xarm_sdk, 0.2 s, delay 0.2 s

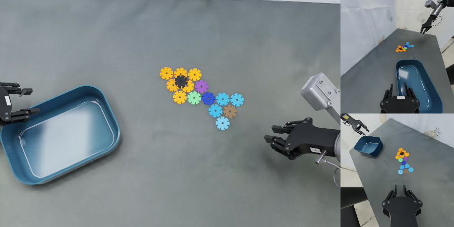R 336 -215 119, 26 59 -76, 74 -63 -23, 21. L 394 288 100, 28 -70 -65, -91 -40 4, 40. Camera 173 5 848, 26 -1 -96, 3 -100 2
right.set_servo_cartesian([336.2, -214.5, 118.8, -163.1, -37.2, 39.4])
right.set_gripper_position(249)
left.set_servo_cartesian([394.1, 287.8, 99.8, 176.4, -49.1, -63.5])
left.set_gripper_position(487)

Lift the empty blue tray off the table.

right.set_servo_cartesian([336.1, -214.4, 118.7, -163.2, -37.2, 39.5])
right.set_gripper_position(238)
left.set_servo_cartesian([388.2, 301.0, 95.0, 173.5, -51.5, -58.3])
left.set_gripper_position(482)
